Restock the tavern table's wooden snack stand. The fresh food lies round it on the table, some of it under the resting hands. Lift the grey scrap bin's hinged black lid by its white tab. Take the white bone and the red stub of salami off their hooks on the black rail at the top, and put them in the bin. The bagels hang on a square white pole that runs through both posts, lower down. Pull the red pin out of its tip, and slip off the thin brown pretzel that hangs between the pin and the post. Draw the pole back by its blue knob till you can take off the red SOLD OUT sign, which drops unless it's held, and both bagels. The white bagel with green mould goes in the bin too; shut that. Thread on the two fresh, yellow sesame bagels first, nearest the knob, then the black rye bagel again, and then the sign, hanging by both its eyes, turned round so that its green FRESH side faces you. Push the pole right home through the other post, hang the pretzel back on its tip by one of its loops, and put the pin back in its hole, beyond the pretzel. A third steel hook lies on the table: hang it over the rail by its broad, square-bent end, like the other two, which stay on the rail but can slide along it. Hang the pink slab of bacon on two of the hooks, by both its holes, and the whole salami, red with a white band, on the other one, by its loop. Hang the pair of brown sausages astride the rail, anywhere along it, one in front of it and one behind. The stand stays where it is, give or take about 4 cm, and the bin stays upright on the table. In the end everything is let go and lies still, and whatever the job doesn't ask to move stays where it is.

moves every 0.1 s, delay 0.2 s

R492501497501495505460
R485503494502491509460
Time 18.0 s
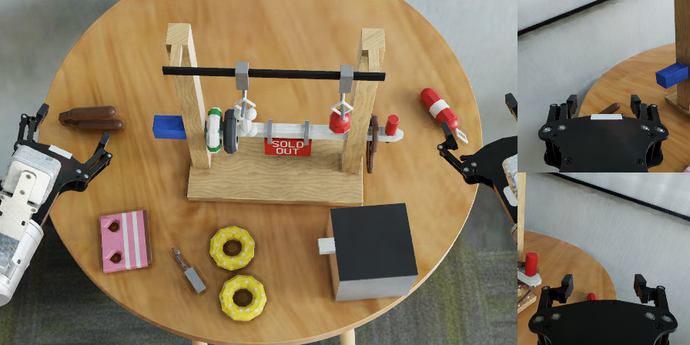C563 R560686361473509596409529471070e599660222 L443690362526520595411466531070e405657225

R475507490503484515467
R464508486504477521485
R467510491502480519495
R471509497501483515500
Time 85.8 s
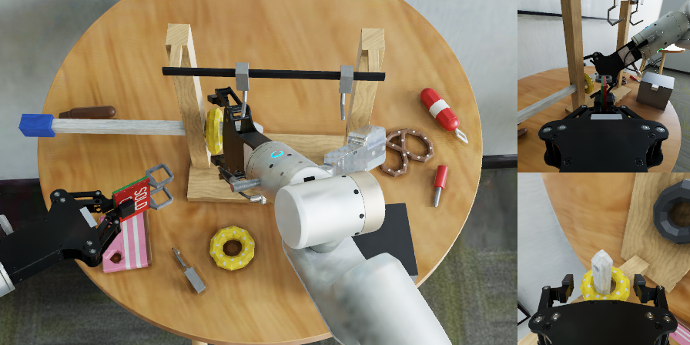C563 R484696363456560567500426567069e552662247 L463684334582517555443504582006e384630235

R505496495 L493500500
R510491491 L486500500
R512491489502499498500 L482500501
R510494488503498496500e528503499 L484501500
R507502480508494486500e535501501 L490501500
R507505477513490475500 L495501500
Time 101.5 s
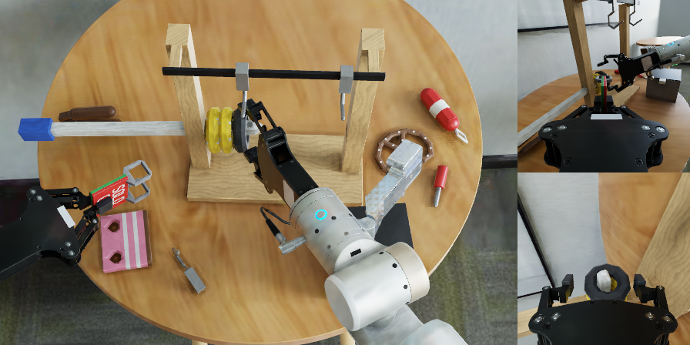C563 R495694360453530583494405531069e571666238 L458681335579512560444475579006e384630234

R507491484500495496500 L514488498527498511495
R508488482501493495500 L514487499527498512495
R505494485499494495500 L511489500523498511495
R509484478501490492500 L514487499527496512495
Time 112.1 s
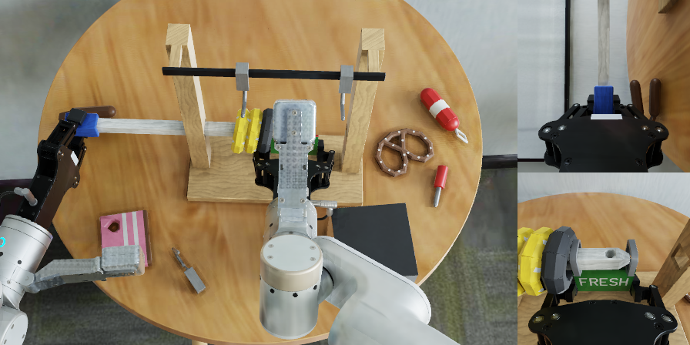C563 R507708362504551586400498506058e567655258 L446695367530500595500400500022e408655237

R503499501 L511499500
R502500501 L504499500
hold
hold
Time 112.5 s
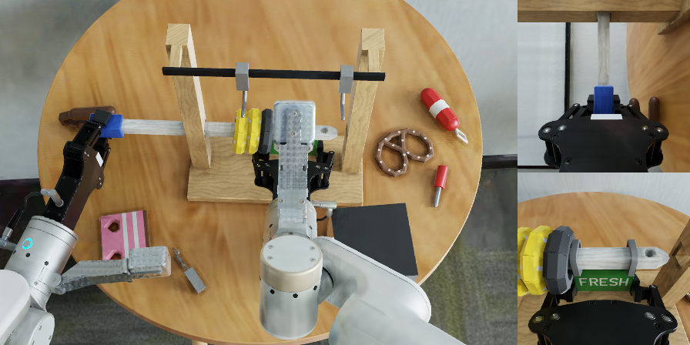C563 R508708363505551586400499506058e568654258 L451696367531500595499400500022e410656237

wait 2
L505498500
L510498500501500501500
L514499500
L514500500
L520500500
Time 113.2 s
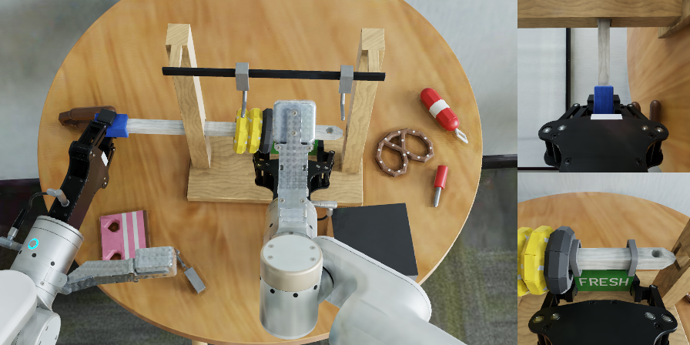C563 R508708363505551586400499506058e568654258 L454695367530499595500400499022e411657237

L525500500
L530500499
L529499499
L526499499
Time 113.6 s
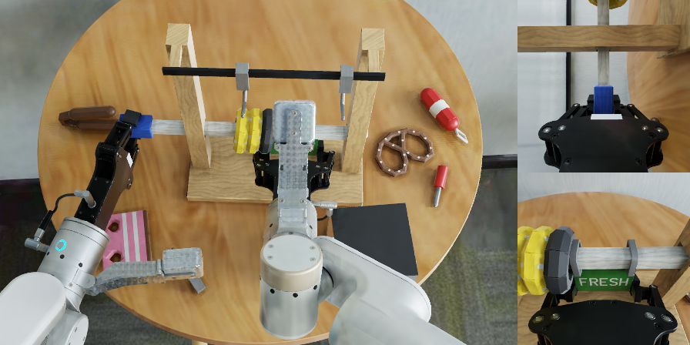C563 R508708363505551586400499506058e568654258 L463695366530499595500400499022e414658238

L522500500
L512500500
L503500501
hold
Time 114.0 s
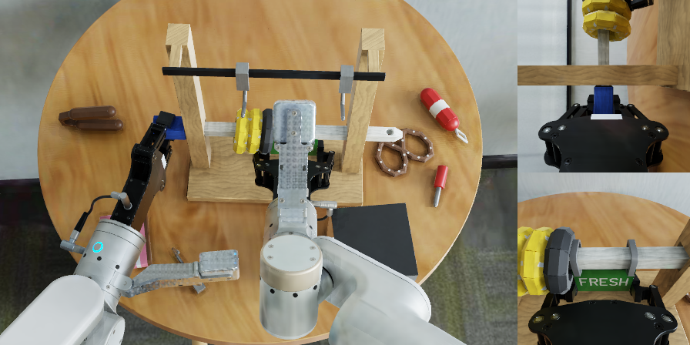C563 R508708363505551586400499506058e568654258 L471695366530499595500400499022e418660238

hold
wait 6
R500500500500499500514 L501500500500500499516
R500500500500499500510 L501500499500500499516
R501500500500500500507 L499500500500499500511
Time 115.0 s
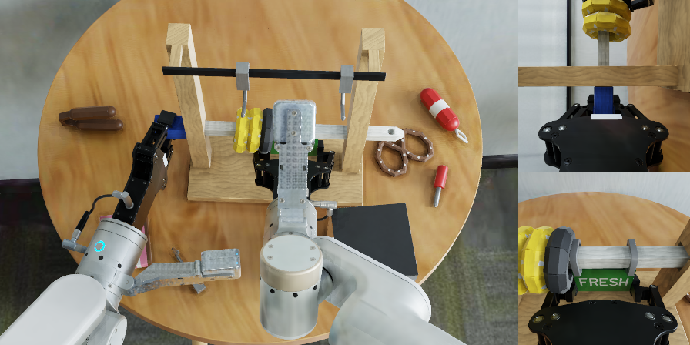C563 R508708363504551586400499506060e568654258 L472695366531499595500400499025e418660239

L496500500
L497500500
L497501500
L496501500
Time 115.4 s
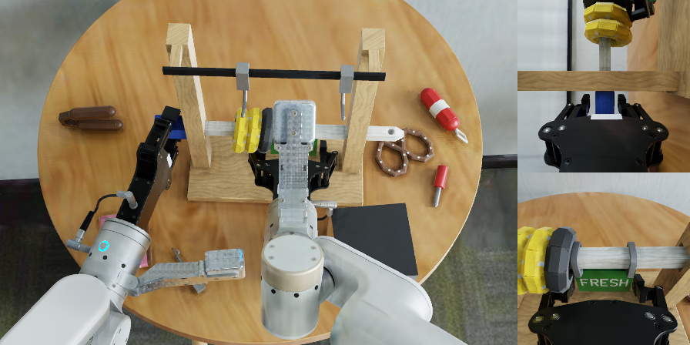C563 R508708363504551586400499505067e568654258 L472695366531499595500400499036e418660238

R501495491 L492501491
R500490483 L489501482
R501491480 L483497477498499501500
R503492481499500499500 L479491477495498501500
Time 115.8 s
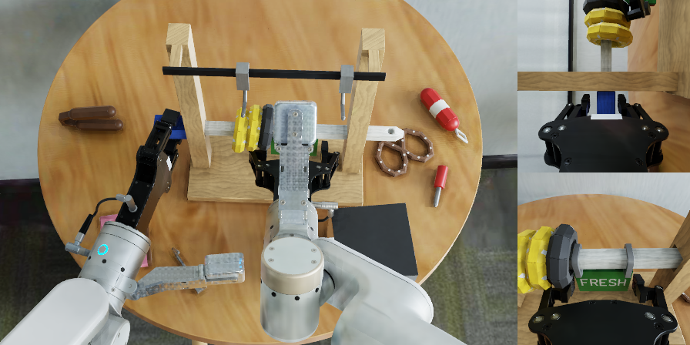C563 R508705360505550586400499506067e570654258 L471695362531499595500400499036e415659235

R521492484498499496500 L471479474492497502500
R534492487498498494500 L467471470489497503500
R556492492497498490500 L473472477491498502500
R564491493496496489500 L482478484495499501500
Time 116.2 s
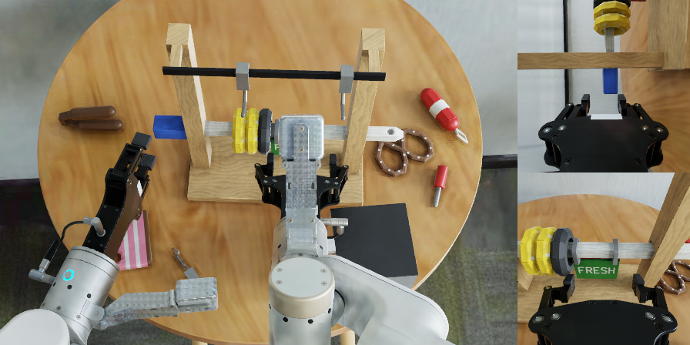C563 R515701353506551586400504505067e580653254 L461689352528512595503401512036e403655226

R568492502495496492500e550484484 L490490492
R565495507493496494500e543482485 L494496498
R553506512491498499500 L497500500
R541512518491499503500 L496500500
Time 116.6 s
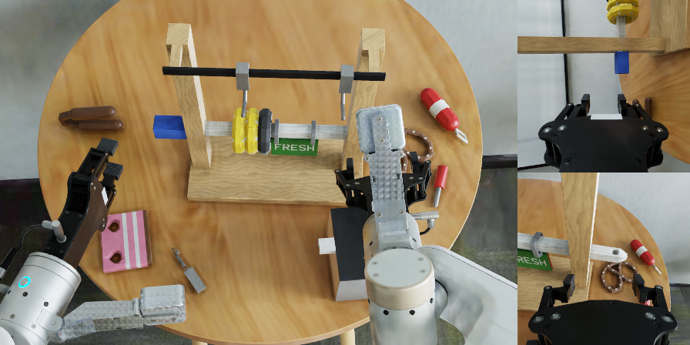C563 R540699352507558581401516496067e596648251 L457684348527517595504401516036e395649222

R528520528488502507500 L496500500
R522527534485505509500 L496500500
R511521529489506508500 L496500500
R506515522493505506500 L496500500
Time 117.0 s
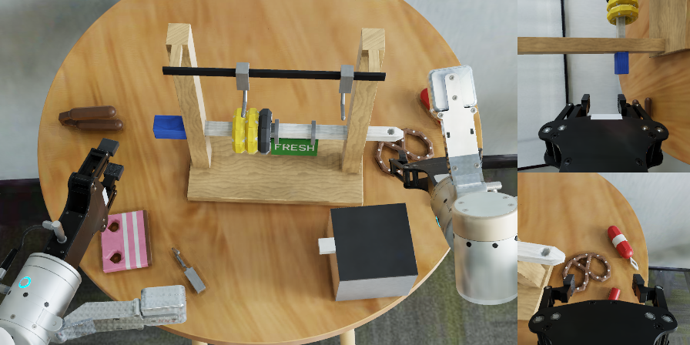C563 R551708361500573569400505495067e600643252 L457684348527517595504401516036e395649222

R500509510496502503500 L497500500
R502502504
hold
hold
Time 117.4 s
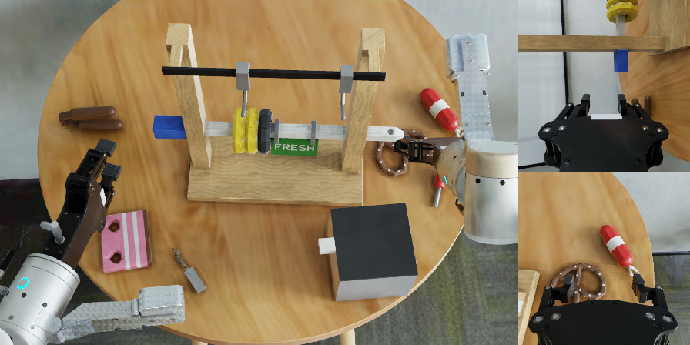C563 R553711367499577564400500499067e595642257 L456684348527517595504401516036e394649221

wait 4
R500500500500500500460
R500500500500500500460
R500500500500500500464
R500500500500500500482
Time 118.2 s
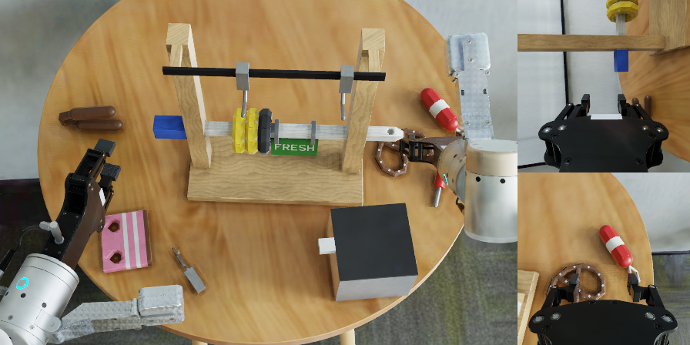C563 R553711367500577564400500499037e595642258 L456684348527517595504401516036e394649221

R500500500500500500493
hold
hold
hold
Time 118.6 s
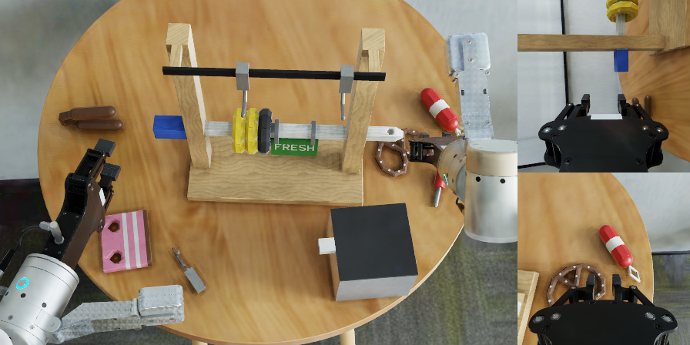C563 R553711367500577564400500499020e595643258 L456684348527517595504401516036e394649221

hold
R499507502
R499514504
R500517504
R501516504
R501509502
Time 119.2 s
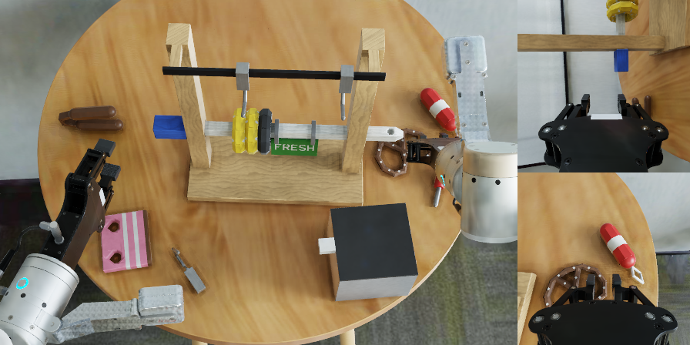C563 R553716368499577564400500499020e593643258 L456684348527517595504401516036e394649221

R500503500
hold
hold
hold
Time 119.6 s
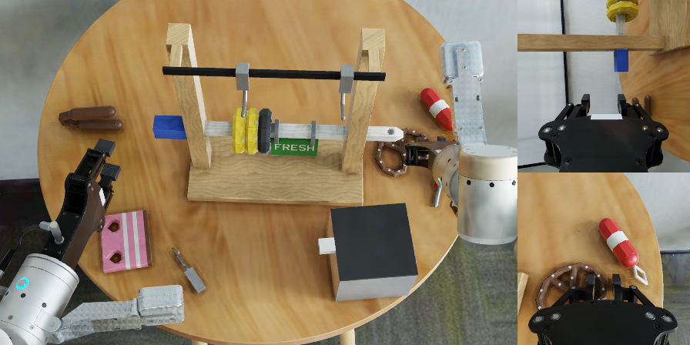C563 R553718369499577564400500499020e592643259 L456684348527517595504401516036e394649221

hold
R501500500500500500481
R501500500500500500481
R500500500500500500491
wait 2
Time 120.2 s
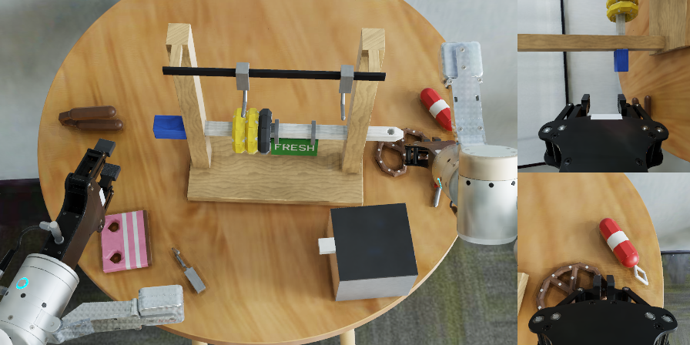C563 R553718369499577564400500499006e592643259 L456684348527517595504401516036e394649221

hold
R501494500500501501496
R500488500
R502485502500505509496
R503485504500510518496
R510489506499516526496
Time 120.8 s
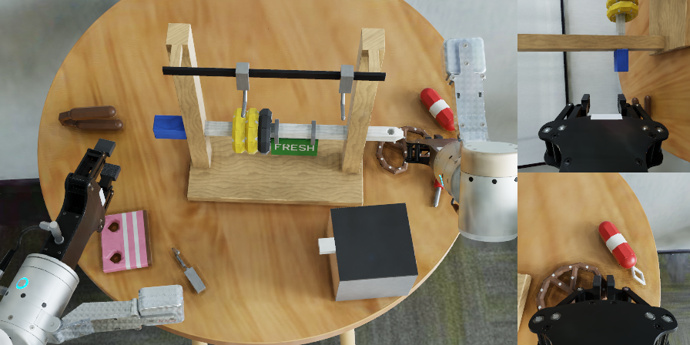C563 R552714369497577564400494502006e593644258 L456684348527517595504401516036e394649221

R510492507498519533496
R511495505496520537496
R510497502494520538496
R505500494493516539496
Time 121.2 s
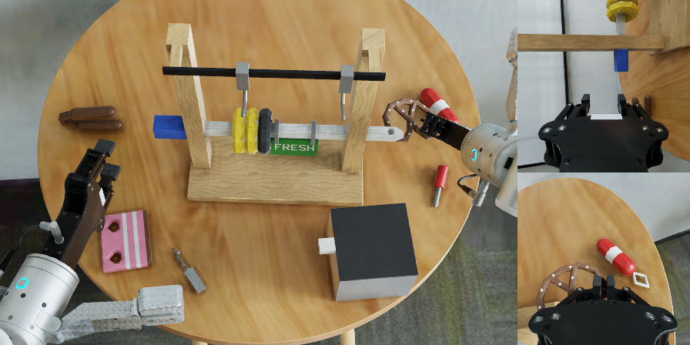C563 R554709372478572565417451526006e595646254 L456684348527517595504401516036e394649221

R499501489493512539496
R495506480491508538496
R490507476490504538496
R487509474490501533496
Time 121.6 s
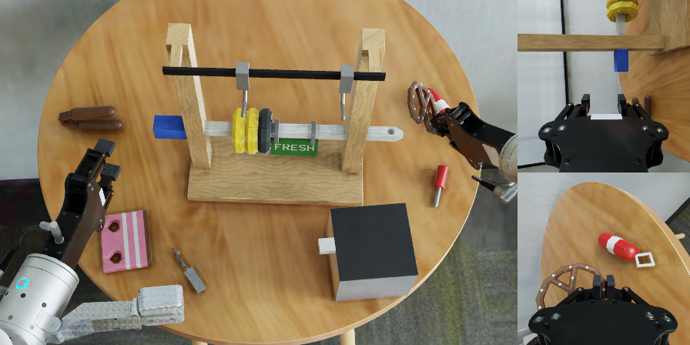C563 R552707368450557565463418544006e595651248 L456684348527517595504401516036e394649221

R487508475490499529496e483514495
R489506481493498521496e482511499
R493505489495500515496
R498502495497500507496
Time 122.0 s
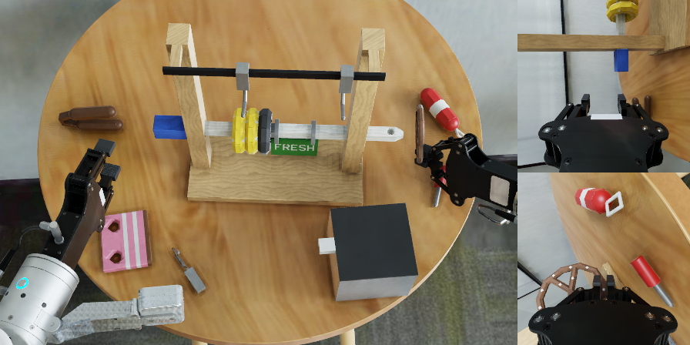C563 R546709358428539558498416554006e592655245 L456684348527517595504401516036e394649221

hold
R500497501
hold
hold
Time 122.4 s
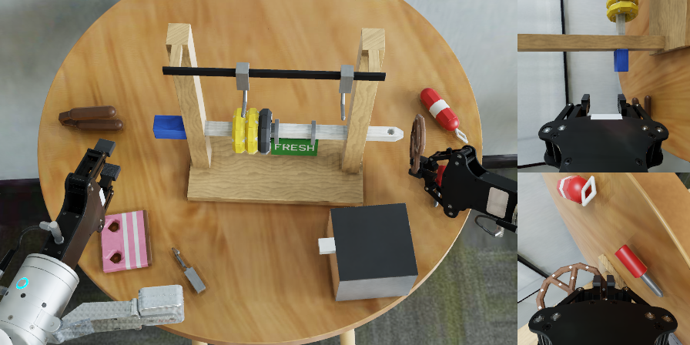C563 R545710357426536557503417556006e589656246 L456684348527517595504401516036e394649221

hold
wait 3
R494500501501500500495
R486499502502501500495
R479500500
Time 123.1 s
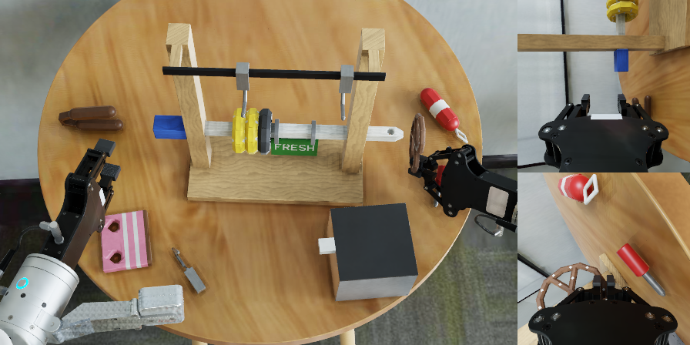C563 R545709358426536557503417556006e589656245 L456684348527517595504401516036e394649221

R477501498
R478501499e484508498
R478500500e483508499
R481499501
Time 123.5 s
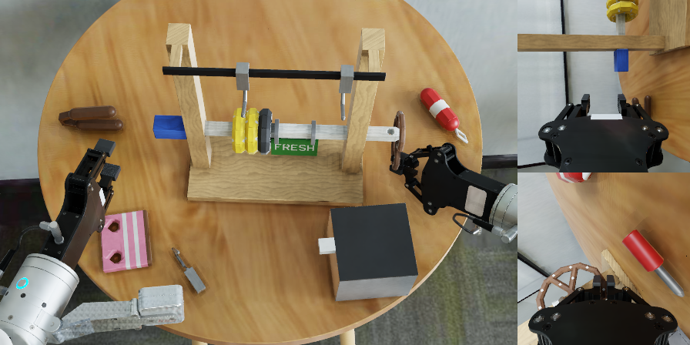C563 R537710358427536558502416555006e586658245 L456684348527517595504401516036e394649221

R486503500
R492503500
R496502499
hold
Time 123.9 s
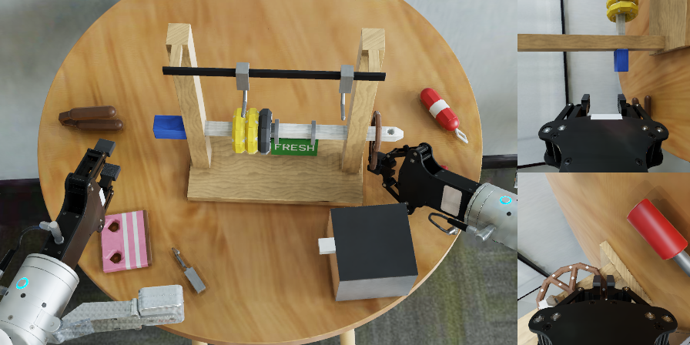C563 R532710358426535558504416555006e582660244 L456684348527517595504401516036e394649221

hold
hold
R499500500500499500522
R499500500500499500522
R499500501500500500517
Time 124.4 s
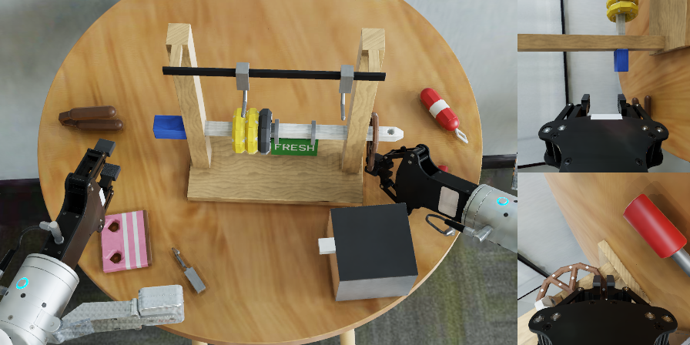C563 R532710358426535558503416555010e582660245 L456684348527517595504401516036e394649221

R499499500501500500505
hold
hold
hold
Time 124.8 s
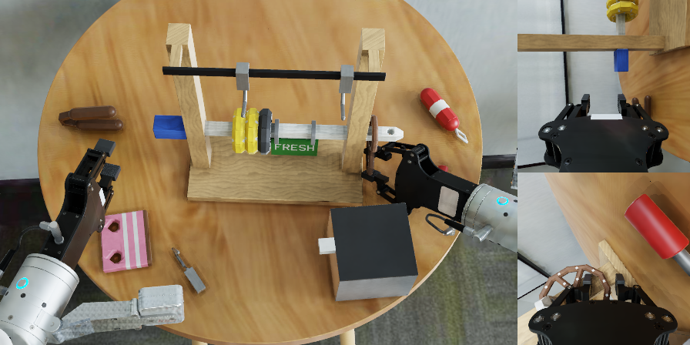C563 R531710358426534558503416554027e582660245 L456684348527517595504401516036e394649221

R509499498
R518497496
R523496496501501494500
R521496496502502489500
R519494496503500478500
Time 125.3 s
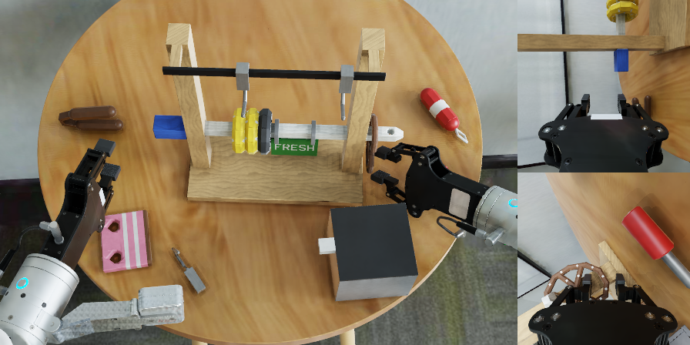C563 R537709357428537558500416554027e585660242 L456684348527517595504401516036e394649221

R520494495504498469500e514501485
R516490498504495466500e511497496
R514493500502494465500
R512494503499491464500
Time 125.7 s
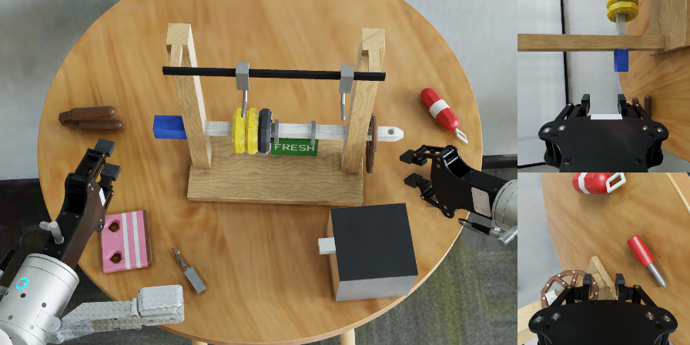C563 R546709355447562558465422552027e590659239 L456684348527517595504401516036e394649221

R511494504496489464500
R510495506494486466500
R507497507492484468500
R508500508490483470500
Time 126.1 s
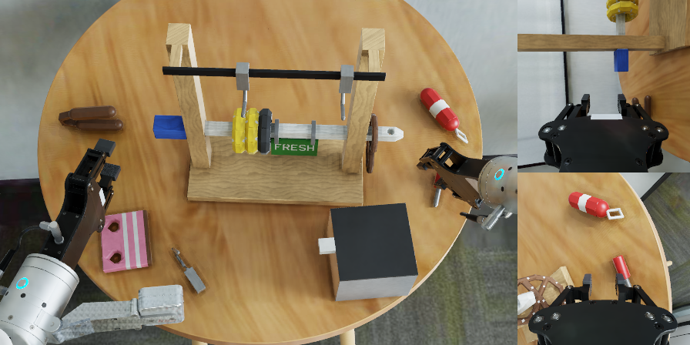C563 R552710354479586546423456547027e590654247 L456684348527517595504401516036e394649221

R506501508489483473500
R504500507491488482500
R501499505494492489500
R503499503497496494500
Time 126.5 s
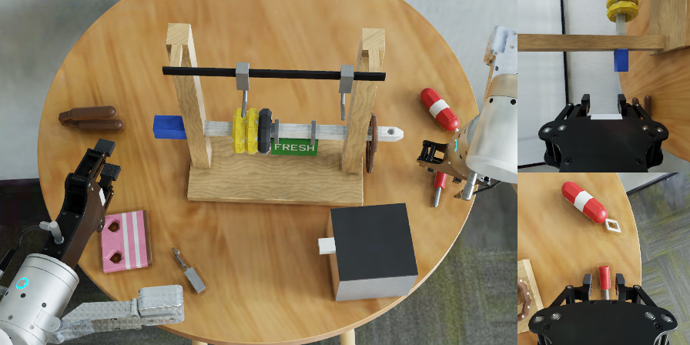C563 R555711356504595529405495530027e584646261 L456684348527517595504401516036e394649221

R500499502
hold
hold
hold
